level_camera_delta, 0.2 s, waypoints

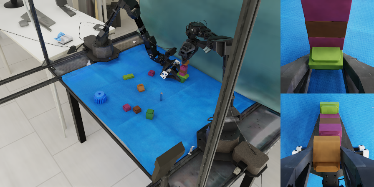R 246 753 1178, -8 99 7, -61 1 -79, 31. L 230 873 1186, 74 42 -53, -59 0 -81, 31. Camera 891, 0 64 77, 100 0 0

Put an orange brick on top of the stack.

R494504498500499501486 L500500500500501500485
